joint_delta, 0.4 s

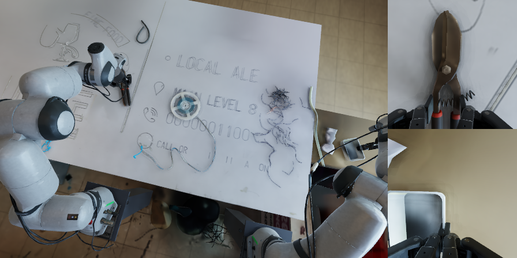R joints -19 62 -30 -70 33 117 -76, 576 -860 16, -4 10 -99, 38 -92 -11, 4. L joints 10 40 -2 -104 2 144 -22, 641 507 13, 0 0 -100, 46 -89 0, 41. Camera 210 -17 1076, 24 6 -97, 23 -97 0

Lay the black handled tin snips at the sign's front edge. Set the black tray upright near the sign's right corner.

R506457492487481470507496 L503484497497497483502459
